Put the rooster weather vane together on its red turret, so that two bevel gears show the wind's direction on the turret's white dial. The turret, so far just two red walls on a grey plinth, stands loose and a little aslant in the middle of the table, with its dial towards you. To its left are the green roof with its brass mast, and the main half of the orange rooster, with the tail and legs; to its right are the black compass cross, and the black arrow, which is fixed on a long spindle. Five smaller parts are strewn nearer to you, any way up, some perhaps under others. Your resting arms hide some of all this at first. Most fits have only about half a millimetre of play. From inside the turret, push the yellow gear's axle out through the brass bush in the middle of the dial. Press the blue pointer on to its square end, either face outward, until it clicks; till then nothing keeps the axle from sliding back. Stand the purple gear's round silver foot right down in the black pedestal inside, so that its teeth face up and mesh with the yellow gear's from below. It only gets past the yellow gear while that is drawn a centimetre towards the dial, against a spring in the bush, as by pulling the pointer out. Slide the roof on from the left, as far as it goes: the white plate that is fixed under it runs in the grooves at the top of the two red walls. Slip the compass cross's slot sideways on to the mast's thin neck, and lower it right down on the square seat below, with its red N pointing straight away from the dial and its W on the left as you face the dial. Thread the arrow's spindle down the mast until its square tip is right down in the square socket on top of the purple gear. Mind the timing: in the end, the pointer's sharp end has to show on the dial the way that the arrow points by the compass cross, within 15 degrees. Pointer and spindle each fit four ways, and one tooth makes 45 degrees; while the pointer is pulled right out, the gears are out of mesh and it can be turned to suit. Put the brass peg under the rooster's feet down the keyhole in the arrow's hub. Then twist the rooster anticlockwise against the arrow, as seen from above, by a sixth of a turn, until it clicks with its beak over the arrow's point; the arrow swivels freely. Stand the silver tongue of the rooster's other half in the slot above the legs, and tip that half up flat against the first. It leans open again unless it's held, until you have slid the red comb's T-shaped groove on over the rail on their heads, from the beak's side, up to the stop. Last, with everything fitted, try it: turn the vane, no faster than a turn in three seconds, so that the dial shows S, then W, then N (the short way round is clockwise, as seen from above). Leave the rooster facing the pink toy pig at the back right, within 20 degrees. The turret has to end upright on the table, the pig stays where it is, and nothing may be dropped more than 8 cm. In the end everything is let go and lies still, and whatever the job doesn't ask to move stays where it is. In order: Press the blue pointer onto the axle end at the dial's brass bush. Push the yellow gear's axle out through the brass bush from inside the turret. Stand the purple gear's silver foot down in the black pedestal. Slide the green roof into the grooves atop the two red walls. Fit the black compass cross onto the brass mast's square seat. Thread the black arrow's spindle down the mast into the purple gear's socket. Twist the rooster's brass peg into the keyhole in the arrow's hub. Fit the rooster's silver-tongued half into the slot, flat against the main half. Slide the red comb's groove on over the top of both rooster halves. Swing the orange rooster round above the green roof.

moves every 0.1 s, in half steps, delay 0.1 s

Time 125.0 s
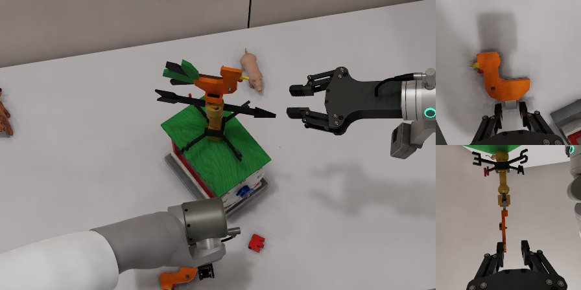C567 R524679336410540515484502401027e624626261 L491760304500600501483499599026e438647265

R496574410499492469500 L480444488
R488586405500490465500 L462470475
R475594408499488461500 L430490449e434466472
R468602417499488459500e477502528 L408496433e420464458
